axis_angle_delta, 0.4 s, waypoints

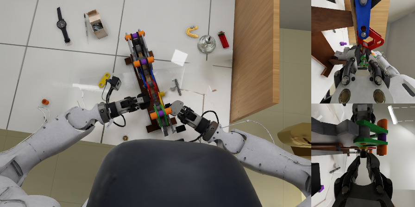R 359 -26 160, 44 90 -2, 2 2 100, 18. L 378 70 159, 42 -91 1, -1 0 100, 11. Camera 177 14 1030, 21 2 -98, 11 -99 0

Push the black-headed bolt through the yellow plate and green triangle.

right position: -0.2 0.4 0.0; rotation: 0.22 0.90 -0.38 1.0; gripper: 0.0
left position: 0.0 0.0 0.0; rotation: 0.23 0.78 -0.58 0.1; gripper: 0.5
